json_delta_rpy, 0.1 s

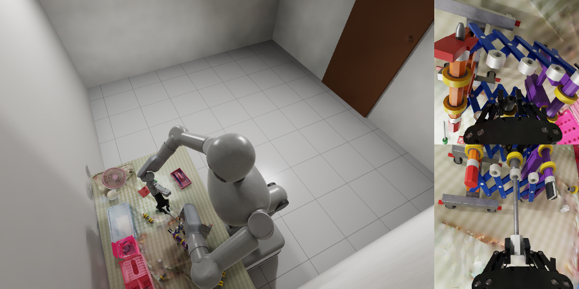R 363 -219 147, -14 74 -66, 86 42 29, 18. L 283 -56 143, 9 -8 -99, 72 69 1, 17. Camera 327 463 1615, -26 -56 -79, -90 43 0

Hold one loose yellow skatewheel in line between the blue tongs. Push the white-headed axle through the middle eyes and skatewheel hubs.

{"right": {"position": {"x": -1.0, "y": 3.0, "z": 0.1}, "grip": 0.17}, "left": {"position": {"x": -0.5, "y": 1.4, "z": -0.7}, "rotation": {"roll": 0.2, "pitch": 0.2, "yaw": -0.1}, "grip": 0.16}}
